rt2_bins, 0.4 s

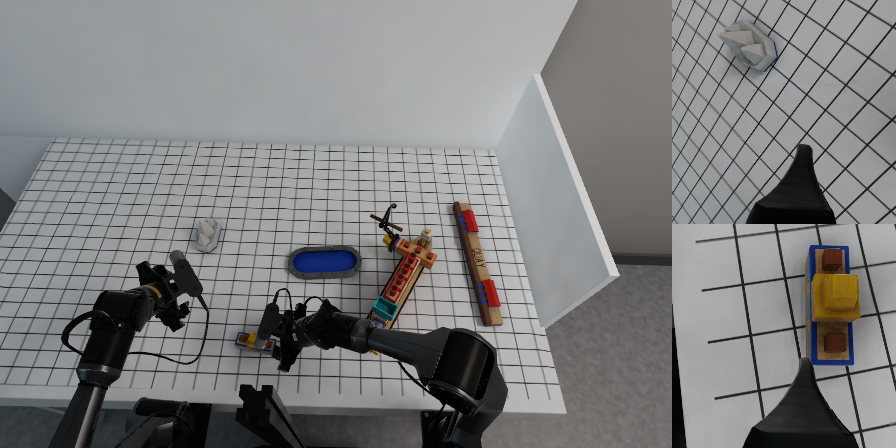R 168 89 78, 9 51 -85, 98 -19 -1, 55. L 229 298 201, 53 1 -85, -72 -53 -45, 62. Camera -101 -35 988, 54 0 -84, 3 -100 2

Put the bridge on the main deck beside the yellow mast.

0 128 128 128 128 128 128 114 128 128 128 128 128 128 96
